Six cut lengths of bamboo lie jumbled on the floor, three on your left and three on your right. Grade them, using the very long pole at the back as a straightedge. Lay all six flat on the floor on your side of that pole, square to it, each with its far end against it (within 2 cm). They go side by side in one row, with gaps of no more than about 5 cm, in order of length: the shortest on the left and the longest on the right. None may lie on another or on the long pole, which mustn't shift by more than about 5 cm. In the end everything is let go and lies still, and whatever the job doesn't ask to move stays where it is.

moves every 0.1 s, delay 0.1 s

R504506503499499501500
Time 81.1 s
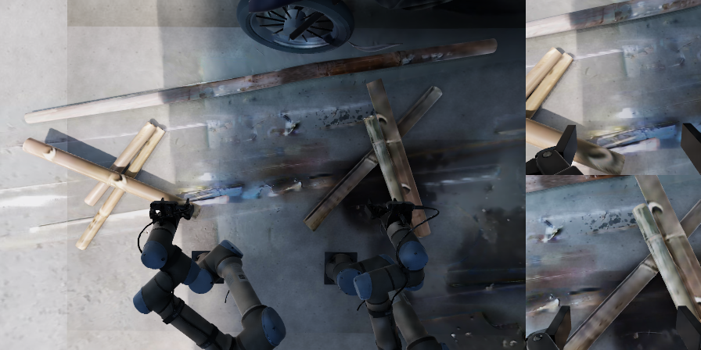C591 R612822223499587549600503498087 L421822226500587549600502496088

R509512505499498502500
R519525512497495503500
R526534516496493504500
R536546522494491506500
R539551524493490507500
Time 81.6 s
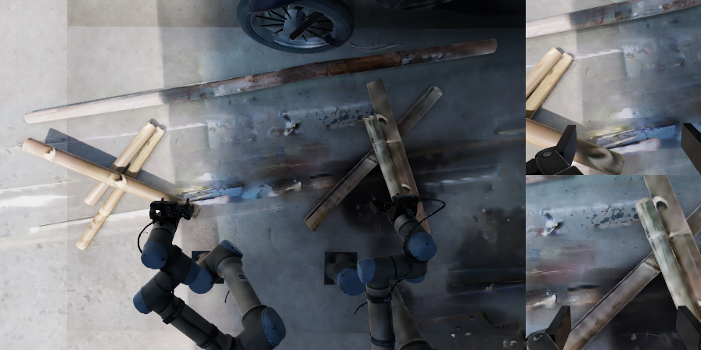C591 R619831227492589546600507504087 L421822226500587549600502496088

R542555525493489508500
R541555525493489507500
R542554525493490507500
R542553526492490507500
R542554526492490507500
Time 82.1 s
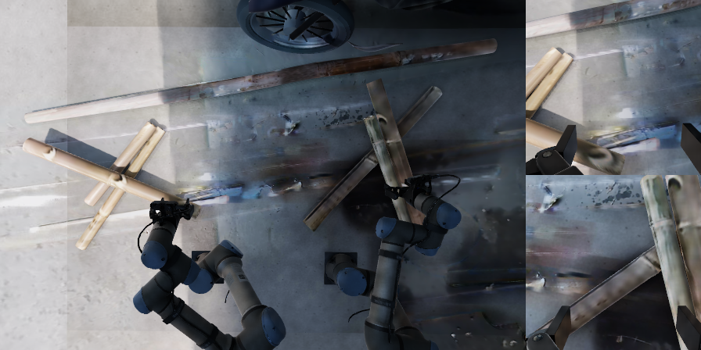C591 R638855238475591533596520518087 L421822226500587549600502496088

R542554525492490507500
R541554525492491507500
R542553525492491507500
R542554525492491507500
R542554525492491506500
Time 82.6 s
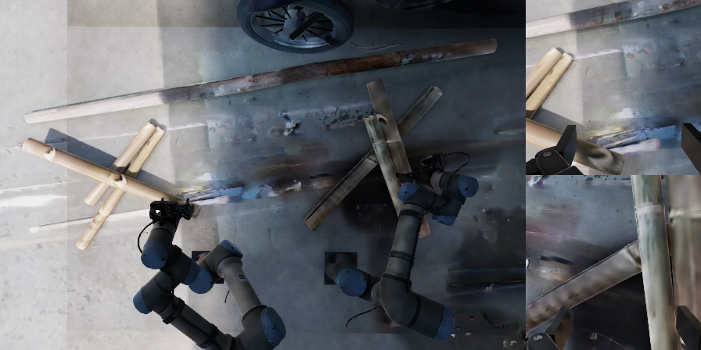C591 R657879249461591516590533529087 L421822226500587549600502496088

R542555525491491506500
R542555525491491506500
R539550522492492506500
R535546520493493505500
R525533514494495503500
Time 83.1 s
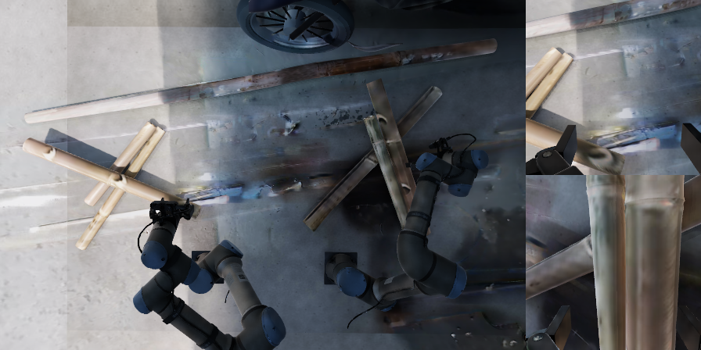C591 R675903259451587499582546535087 L421822226500587549600502496088

R518524510496497502500
R508511504
R504505502
hold
hold
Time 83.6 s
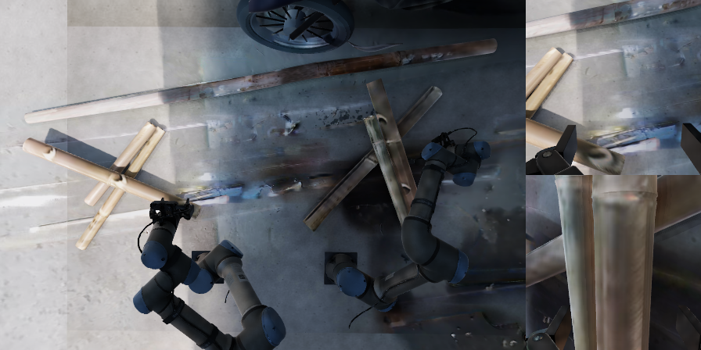C591 R681910262449586494579549536087 L421822226500587549600502496088

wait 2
R498507500 L494505501499498500500
R496513499 L487511502498496500500
R488526498 L472524504497491500500
R482534498499501500500 L462532505496487499500
R478539497 L451542506494483499500
R478538497 L446545507493482499500
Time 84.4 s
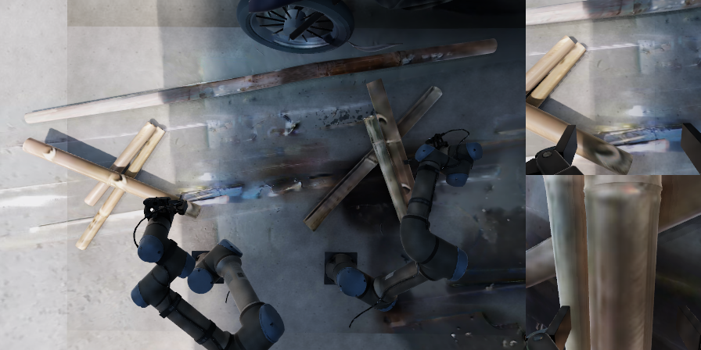C591 R677920262449586494579550536087 L411831228495589545600502507088

R482530497 L443549507493481498500
R486522498 L443549507493481498500
R492513499 L444549507493481497500
R492511499 L443549508493481497500
R496506500500500500460 L443548507494481496500
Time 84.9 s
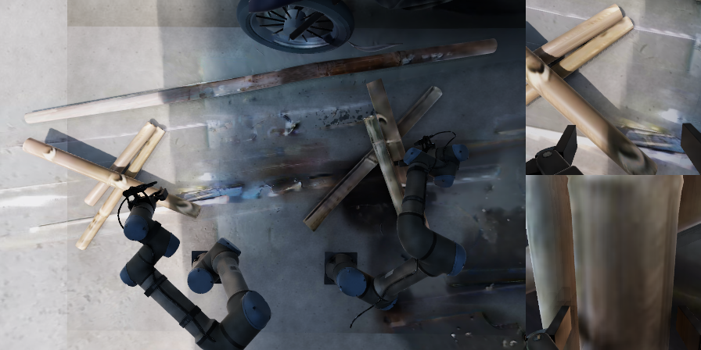C591 R671931261449586493579550535087 L386852231486594532593502536088

R497503500500500500460 L443549507494481496500
R500499501500500500460 L444549507494481496500
R501497501500500500460 L444548508494481496500
R501495501500500500460 L444547507495481496500
R501494501500500500460 L443547507495481495500
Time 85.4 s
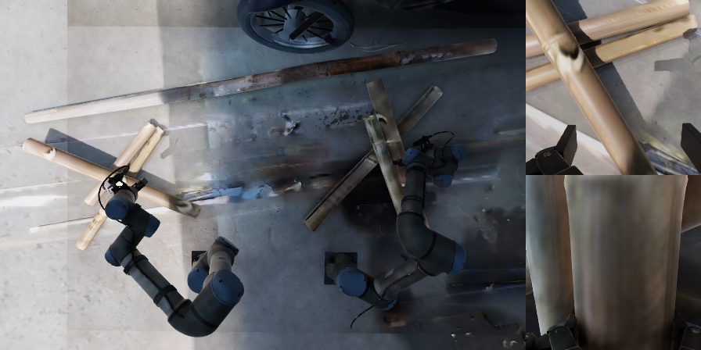C591 R670931261449586493579550535068 L361873235484597519579501561088

R503489501500500500460 L443548507496481495500
R505483501 L443548508496481495500
R508474502 L444548507496481495500
R509469502 L444548507496482494500
R510468503 L448545506497483494500
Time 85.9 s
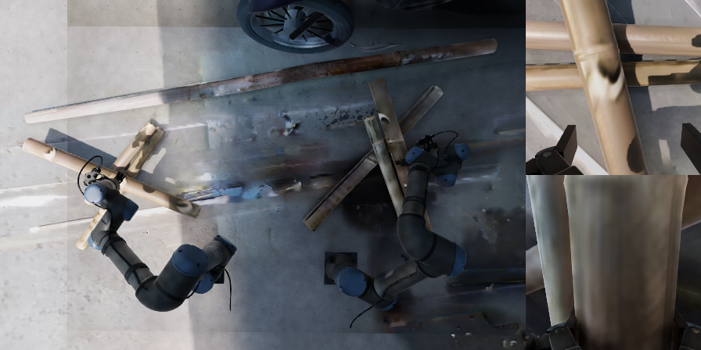C591 R672926261449586493579550535068 L335895239488599508558500582088

R509471502 L453541506497484494500
R506478502 L466530504498488496500
R504483502 L476522503498492497500
R502491501 L489511501500496499500
R502494501 L494505500
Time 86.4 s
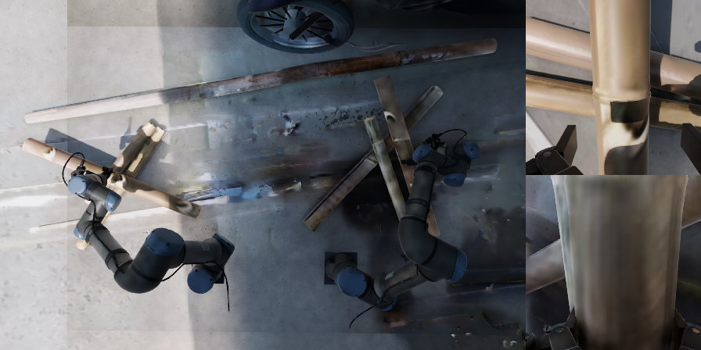C591 R675917261449586493579550535068 L319909242494600503541500591088

R501497500
R501497501
R500497501
R500497501
R500498500
hold
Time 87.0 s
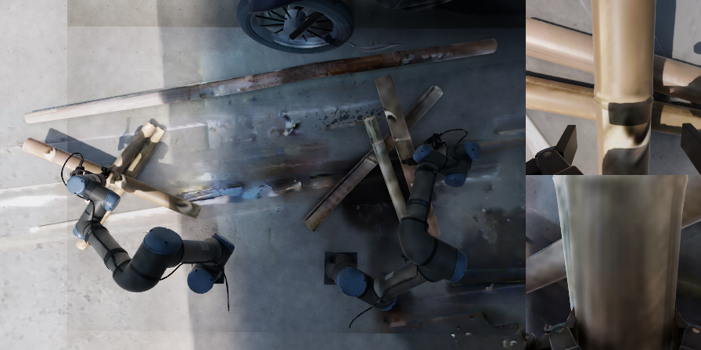C591 R675916261449586493579550535068 L318910242494600503540500592088

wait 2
R499492500 L500507501
R498485500 L499513501
R484476500 L499528501499500499500
R471472500499501500490 L499538501
R448472498 L498546501
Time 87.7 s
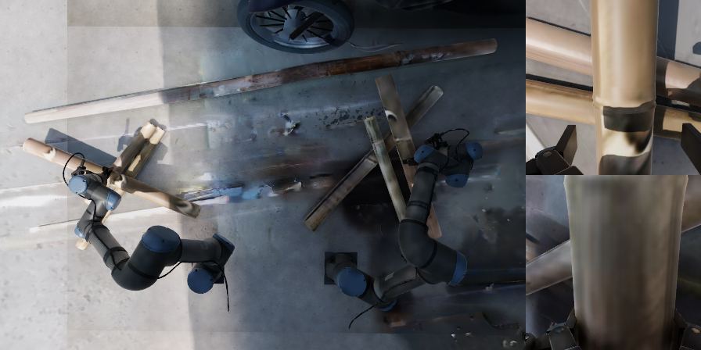C591 R672910261449586493579550535068 L317915242494600503540500592088

R437473498498502499490 L498545501
R425481498498502499490 L499536501
R423485499498503499490 L500527500
R421495499498503500490 L500518500
R420499500498503500490 L500515500
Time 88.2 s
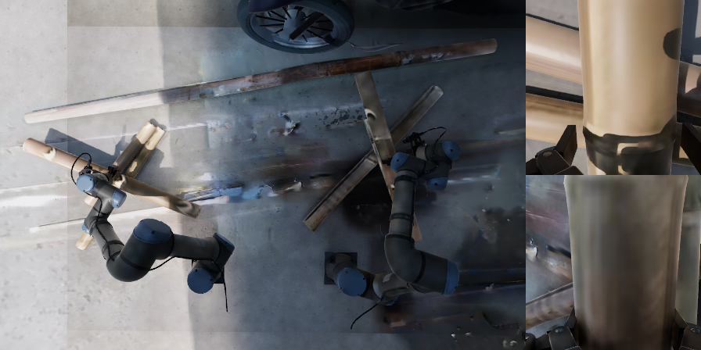C591 R642901261450586492581550531068 L317931243494600503540500592088

R421506500498503500490 L500509500500500500460
R421508500498503499490 L501504500500500500460
R421511499498503499490 L501500500500500500460
R421511499 L501498500500500500460
R421513497498502500490 L500496500500500500460
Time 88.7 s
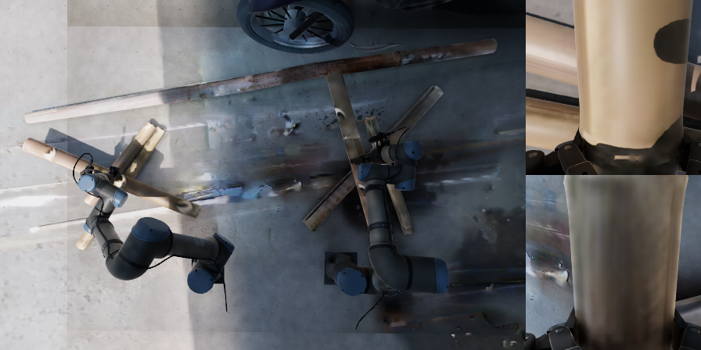C591 R607903262451587492583550527068 L317933243494600503540500592068

R421512497499503500490 L500494500500500500460
R421512495498503500490 L500488500500500500460
R421511495499503500490 L499483501
R421510493498503500490 L499475501
R421511491498503500490 L499470501
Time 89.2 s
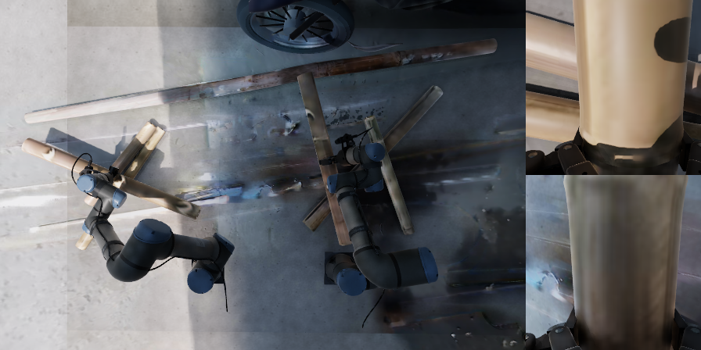C591 R572908261450587492584550523068 L317930242495600502540500592068

R422509489498503500490 L500469500
R422509489 L500471501
R422507487499503499490 L500479501
R422507486498503499490 L499483501
R422507485498503499490 L499492501
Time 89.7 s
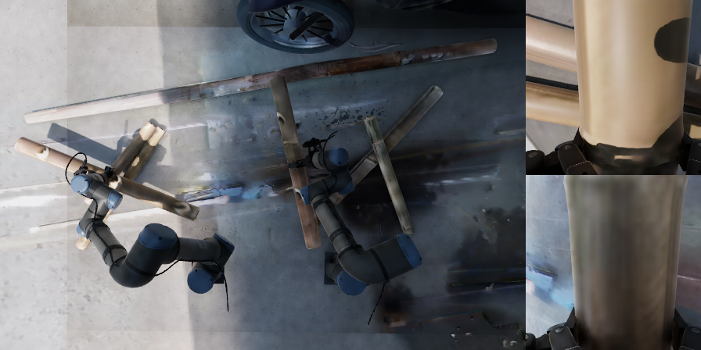C591 R536911257450587493585550519068 L317918242495600502540500592068

R422508485498502500490 L499495501
R422509484499502500490 L499498501
R423510483499503500490 L499498501
R426518484499503500490 L499498501
R428523485498503500490 L499498501
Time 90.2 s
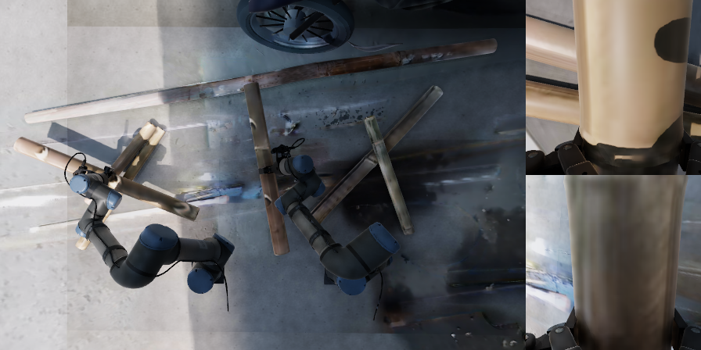C591 R501915250450587493585550515068 L317917242495600502540500592068

R443538489
R457546493
R478550500
R486545503
R496534505
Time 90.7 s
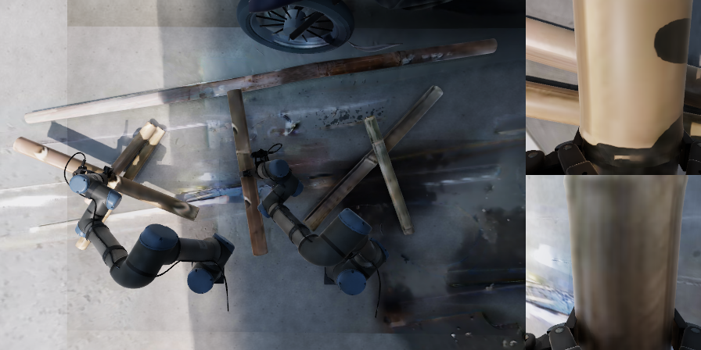C591 R481931247450586493586550512068 L317917242494600503540500592068

R498526504
R499517504
R499516504
R499510503500501500520
R500507501500501500520
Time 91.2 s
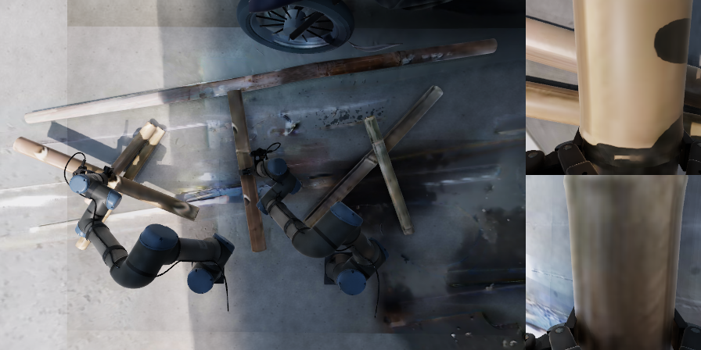C591 R480941249450587493586550512068 L317917242494600503540500592068

R500503500500501500520
R501504499499500499514
R501504498
R501504499
R500502499
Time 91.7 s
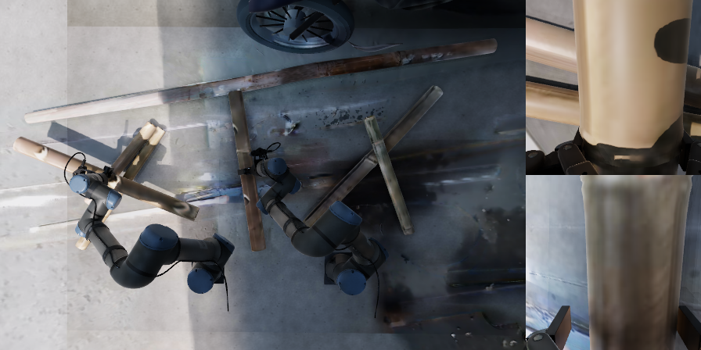C591 R480942249451587493586550511087 L317917242494600503540500592068

hold
hold
hold
R504494501 L501493500
R508487501 L501486500
R517471503 L512479501
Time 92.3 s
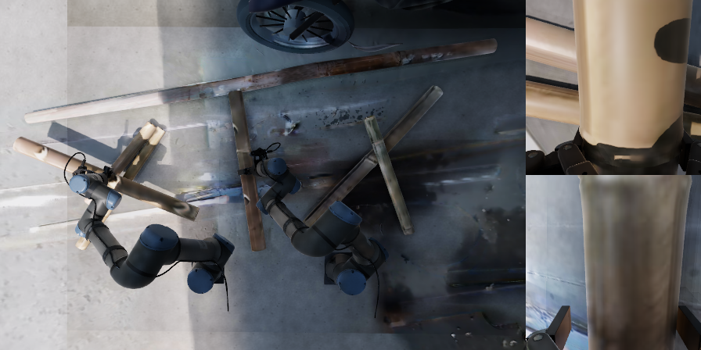C591 R480942249451587493586550511087 L317915242494600503540500592068

R524459504 L523477502500502500490
R539450504501499500492 L545481505500504499490
R549447504501499499492 L558485506499505499490
R563458502502498498493 L571491507499506499490
R569469500502498497500 L574492507499506499490
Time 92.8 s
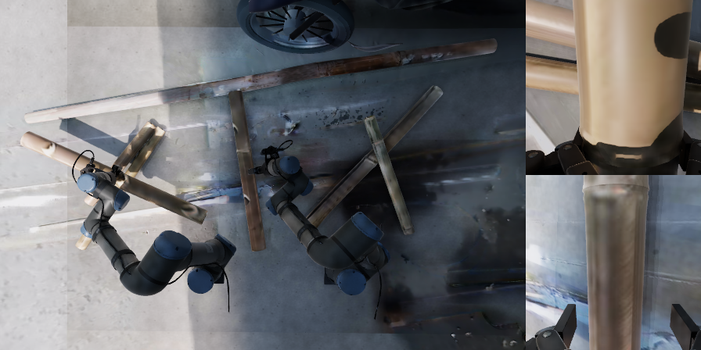C591 R495923250452587493586549512079 L334907244495600502544500590068

R575485497503498496500 L576495506500507499490
R576490496503498496500 L575496506500507499490
R577496496503497495500 L575500505500508499490
R577497496503497495500 L575501505500509500490
R577498496503497494500 L575505503500510500490
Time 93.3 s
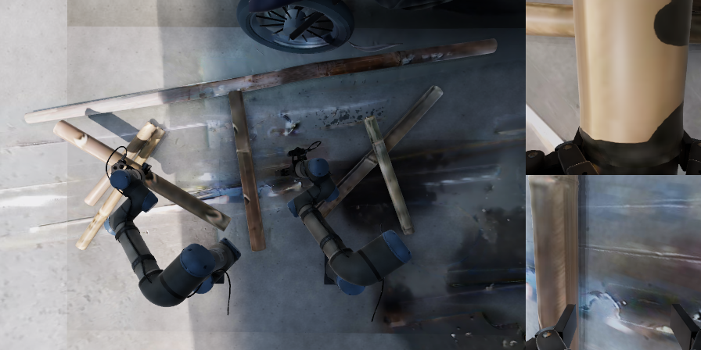C591 R529917248458590494589543517080 L367905246496600502554500584068

R577499495503497494500 L574506502500510499490
R577499495504497494500 L573509501499511499490
R577499495504497494500 L573510500499511499490
R577497495504497494500 L572512499499512500490
R577495496504497494500 L571512498500512499490
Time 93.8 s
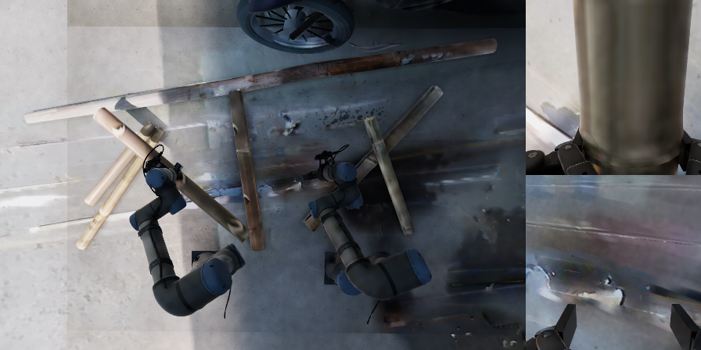C591 R563917245467594497591533523080 L401908246498600502567500574068

R577494496505497493500 L571512498500513499490
R577494496505497493500 L572510497500513499490
R577494495505497493500 L572509497499513500490
R577494495505498493500 L572507496499513500490
R577494495505498493500 L571506497499513500490
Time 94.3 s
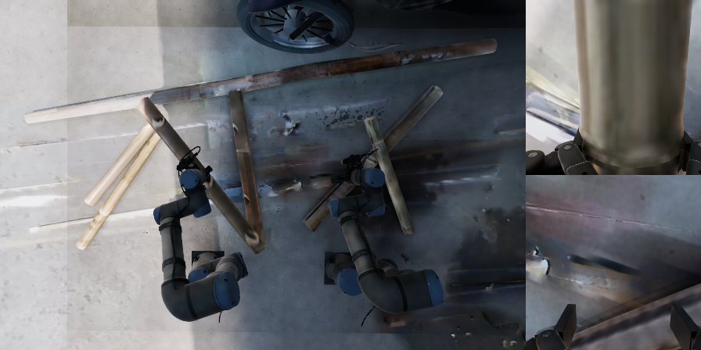C591 R597915242477597502593522529080 L433912245499600502581500559068

R577494495504498493500 L572507496499513499490
R577494495504497494500 L572506497499513499490
R577494496505497494500 L572506497499513499490
R577495496505498494500 L572506497499513500490
R577496496505498494500 L572507497499513500490
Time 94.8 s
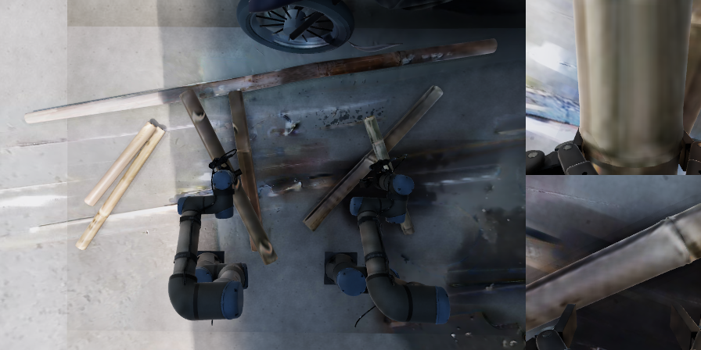C591 R632913240486599508594510534080 L465914243500600501591500542068

R570497496504498494500 L571509497499513500490
R564497496504498495500 L571511497499513500490
R546498497503499496500 L568519497499512500490
R533499498502499498500 L565525498500512500490
R515499499 L549539499500509500490
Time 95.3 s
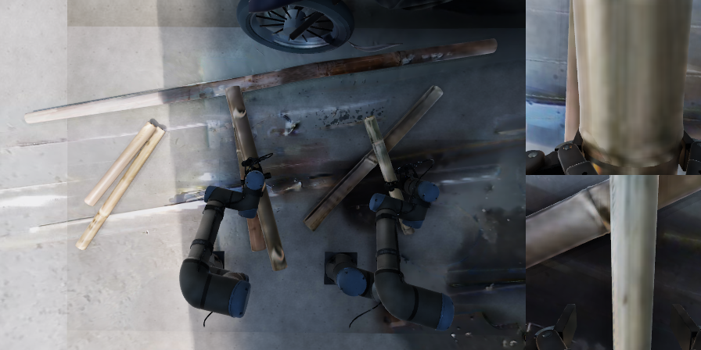C591 R659912237493599514593501536080 L497918241500600500597500523068

R507499500 L535547501500507500490
L516549504499503500490
L508543505
L501532505
L500524504
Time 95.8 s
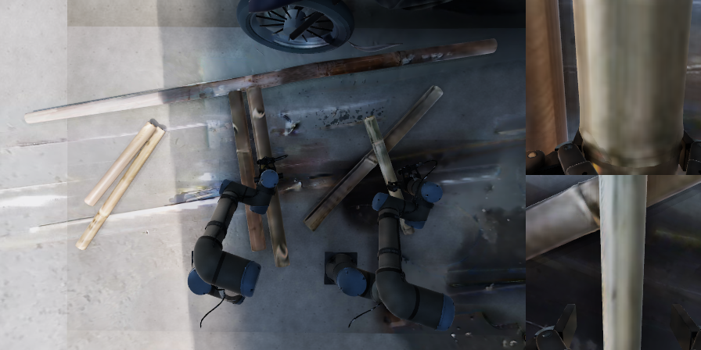C591 R662912237494599514593501537080 L509937242500600500599500515068

L499517503
L499515503
L499510502500500500518
L499507501500500500518
L499504500500500500518
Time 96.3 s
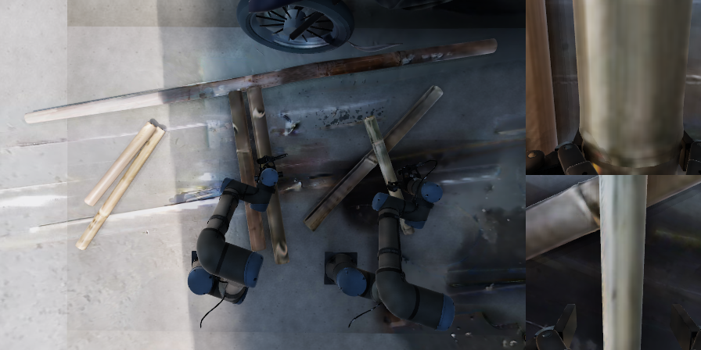C591 R662912237494599514593501537080 L509943244500600501599500515071

L499504498499500500513
L499503498
L499503498
L499502499
L499502499
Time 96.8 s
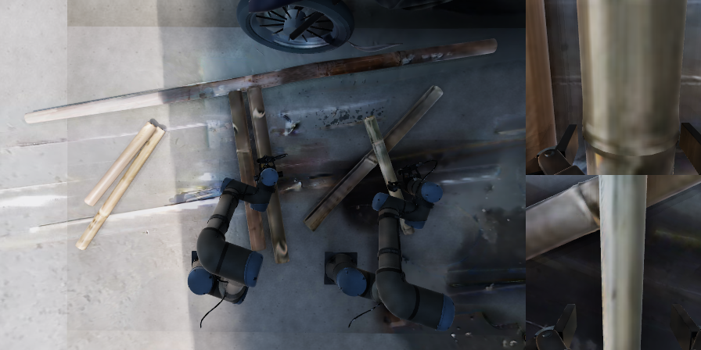C591 R662911237494599514593501537080 L509944244500600500599500515086

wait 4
R501507501 L500492500
R501514503 L500484500
R500529505 L499465500
R499539505 L498452501
R497546505 L488444503501501499500
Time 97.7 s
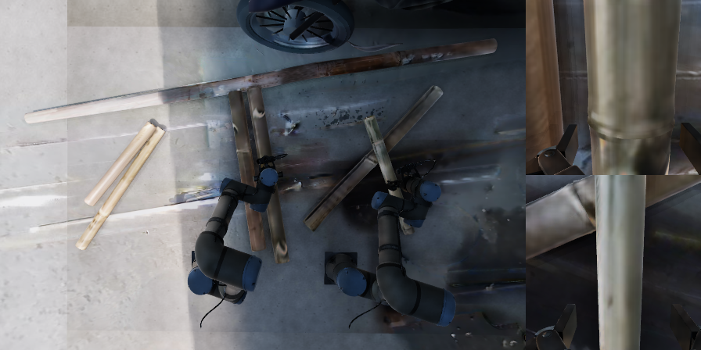C591 R662917239494599514593500537080 L508937243500600499599501515086

R497546505 L479445504501503499500
R497537504 L458457506501505499500
R498528503 L445468506500507499500
R498518502 L430484508500507498500
R498515501 L427490508500508498500
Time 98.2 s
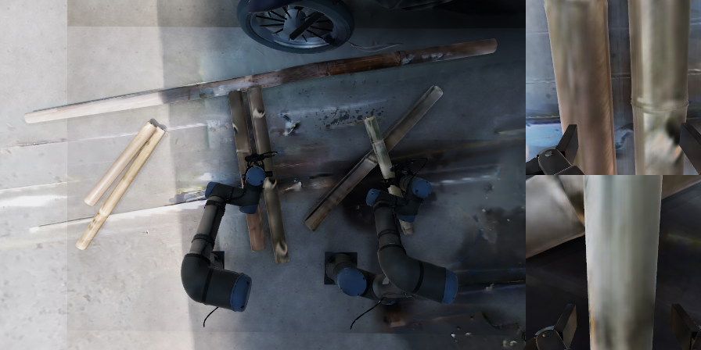C591 R662933241494599514593500537080 L493918246501600500600499508086

R498508500500500500460 L424497508500508498500
R499504499500500500460 L424499508501509498500
R499501499500500500460 L424502507500509497500
R500500500500500500460 L424502508501509497500
R500498499500500500460 L425502508500509497500
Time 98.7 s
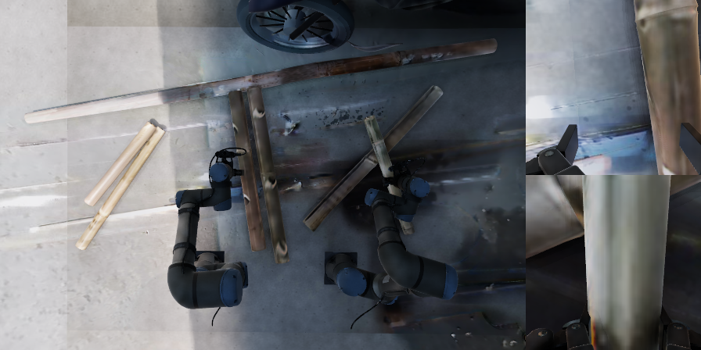C591 R661936241494599514593500537050 L458917250505600499600495495086

R500497499500500500460 L425503508500509498500
R500495499500500500460 L425504508500509498500
R500495500 L424504508500509497500
R500489499 L424503508500509497500
R501485499 L424503508499510497500
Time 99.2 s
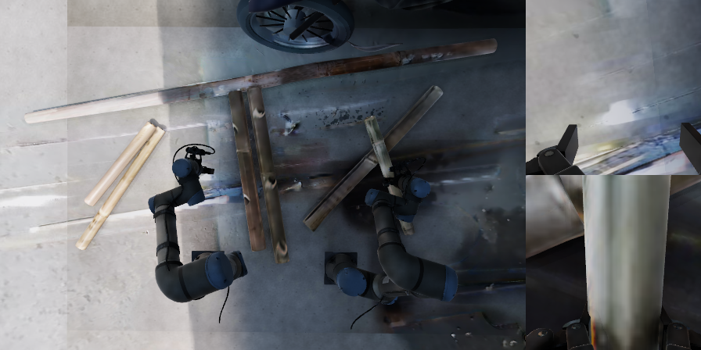C591 R661934241494599514593500537050 L424919254509600498598491481086

R501476499 L425502508499510497500
R501472499 L424502507499510496500
R501470499 L425501508499510496500
R501473498 L424501508499510497500
R501480499 L425501508499510497500
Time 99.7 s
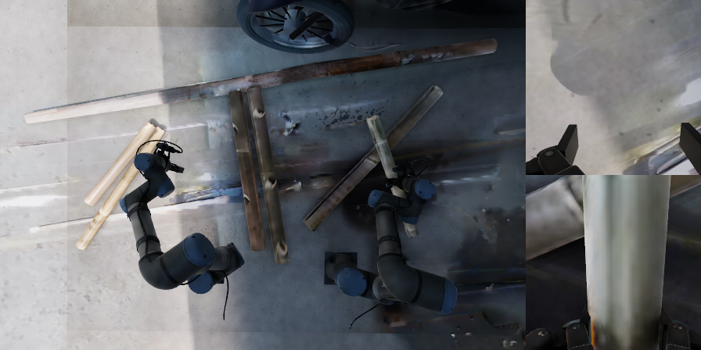C591 R661924240494599514593500537050 L390920258514599495593485466086

R501486499 L424501507499510497500
R501494500 L424502507498510497500
R500497500 L424502507498510497500
L424503507498509497500
L424503507498509497500
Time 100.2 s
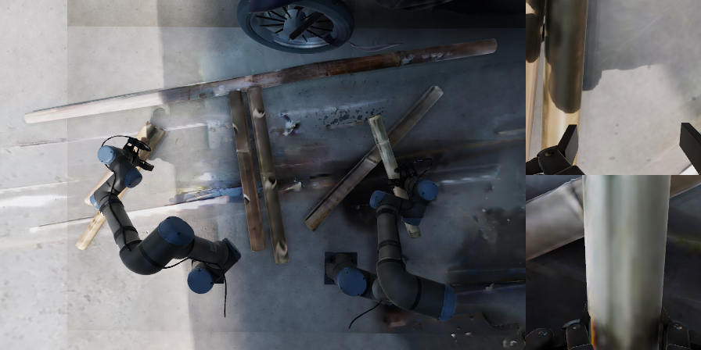C591 R662919239494599514593500537050 L356921262517598490586480452086

L424503507498509498500
L424503507498510498500
L431502506499509498500
L437503506499508498500
L455502504499506498500
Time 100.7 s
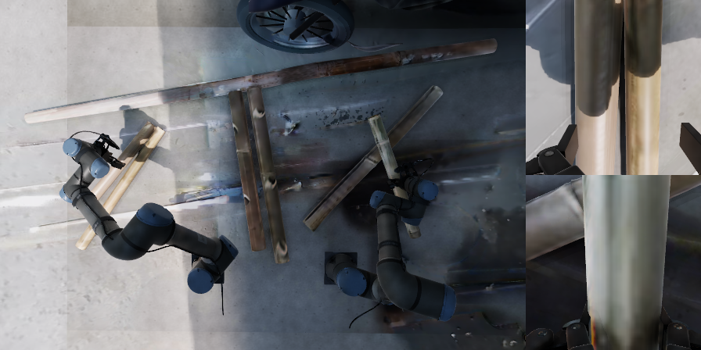C591 R662919239494599514593500537050 L323922266519597485577476441086

L466502503499504499500
L485501501
L493501500
hold
hold
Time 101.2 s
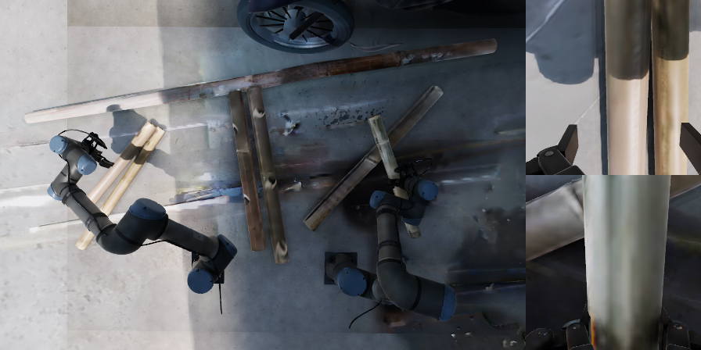C591 R662919239494599514593500537050 L312922267520597484574474438086

R500492500 L500506500498501498500
R499485500 L500512501496501496500
R486477502499501500490 L502525499495501495500
R473476504 L505534497496501495500
R451477507499502499490 L509541493498501497500
R439481507499502499490 L511543492
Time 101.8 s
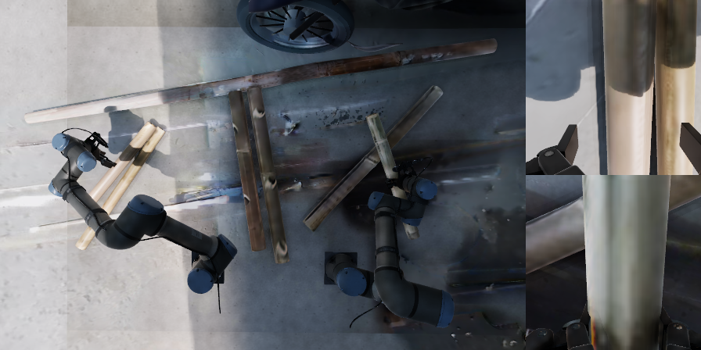C591 R655911240494599514593501536050 L313932266525594478572467439086

R427486508498503499490 L510534493
R425488509498503499490 L508526495
R423492510498503499490 L505516497
R422494510498502499490 L504514497
R423499511498502499490 L502507499500500500460
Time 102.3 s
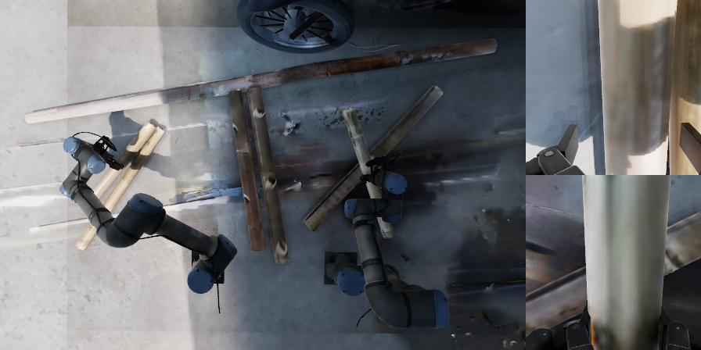C591 R623905245496599511594500533050 L317945264525594478571466438086

R423502513498503499490 L501503499500500500460
R424507515498503499490 L500499500500500500460
R423511515497503499490 L500498500500500500460
R424514514497502499490 L499497501500500500460
R424514513498503499490 L499495501500500500460
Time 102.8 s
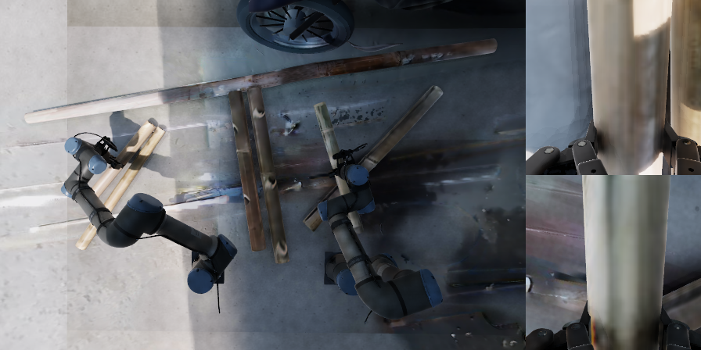C591 R588907252497600508596500529050 L317946263526594478571466439053

R423513511498503499490 L499494502500500500460
R422512510498503499490 L499494501500500500460
R422510508498502499490 L497488503
R422510506498502499490 L497483503
R422507505499503500490 L495473504
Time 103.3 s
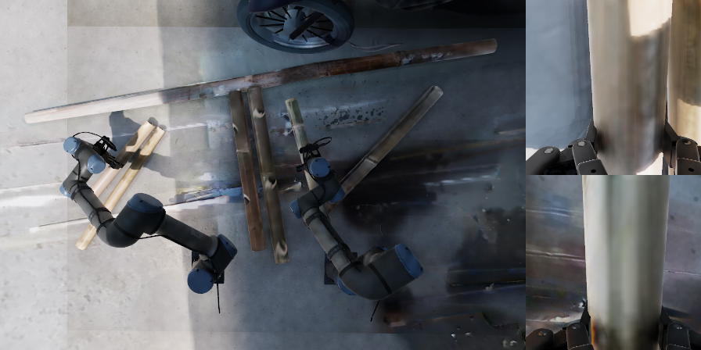C591 R553912257499600505597500526050 L317944264526594477571465439053

R422506505499503500490 L495469505
R421505503 L494468505
R421506502498502499490 L495471505
R421505502498502499490 L497478503
R421505502498503499490 L497483503
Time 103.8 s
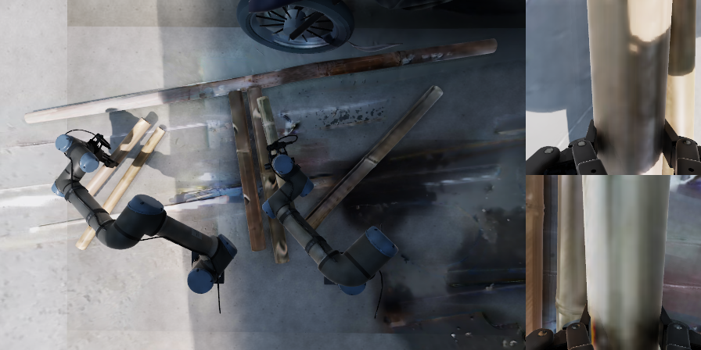C591 R517914259499600503598500522050 L315932265526594477571465439053

R421505501 L499490502
R421506501499503500490 L499493502
R422507501 L500497501
R421508500499503499490 L500497501
R422510500 L500497501
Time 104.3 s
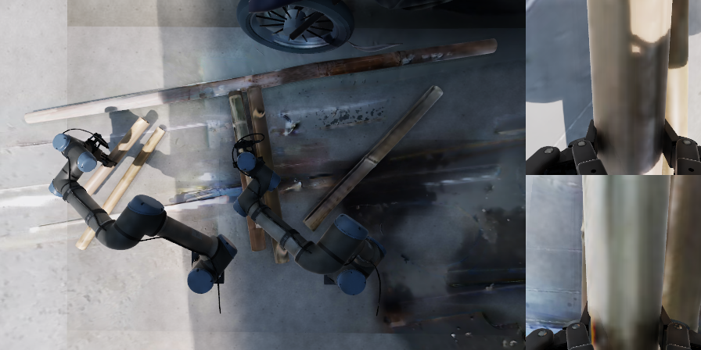C591 R481916261499600502598501519050 L315930265526594477571466439053

R421511501499503499490 L500498501
R423518501
R425523500499503500490
R438536501
R450544502
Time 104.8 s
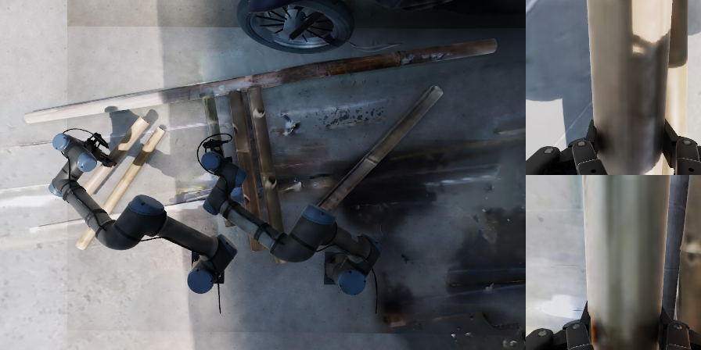C591 R447922261500600501599500515050 L315929266526594478571466439053

R471548505
R484545506
R496536506
R498527506
R500518505
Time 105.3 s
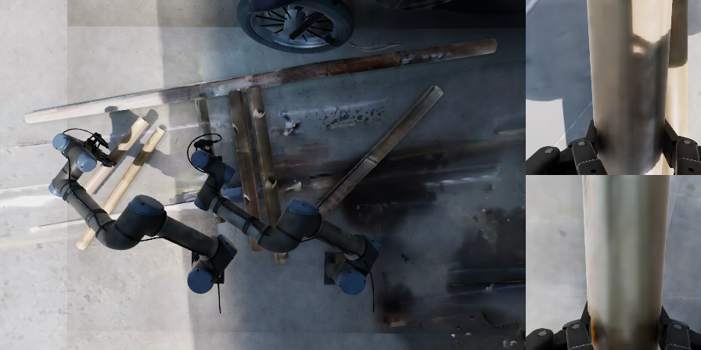C591 R436940263500600500599500515050 L315929266526594478571466439053

R500515505
R501510503499500500518
R500507502499500500518
R501504501500500500518
R501504501500500499513
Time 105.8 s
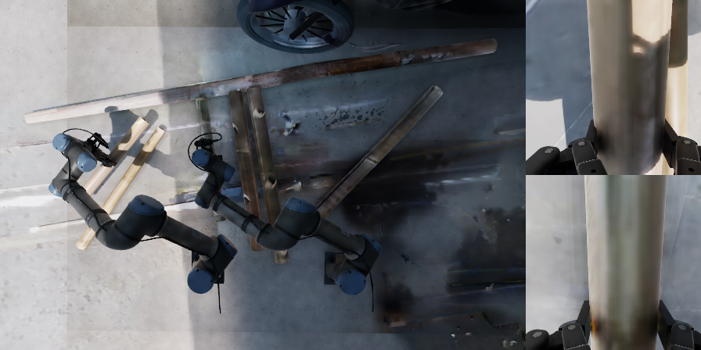C591 R435944265499600500599501514061 L315929266526594478571466439053

R502504500
hold
R501503500
hold
hold
